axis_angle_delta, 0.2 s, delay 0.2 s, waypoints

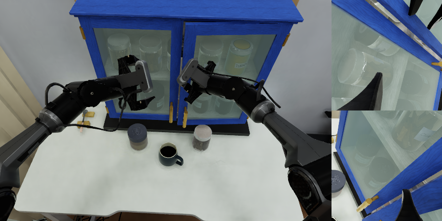R 456 -45 445, 69 54 -48, 73 -51 46, 41. L 394 79 490, 69 -56 -47, -68 -27 -68, 99. Camera -90 4 965, 62 2 -79, 4 -100 0

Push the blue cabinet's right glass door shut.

right position: 3.1 -0.6 0.2; rotation: 0.04 -0.58 -0.81 1.8; gripper: 4.0
left position: 0.0 0.0 0.0; rotation: -0.78 0.63 0.02 0.2; gripper: 10.0
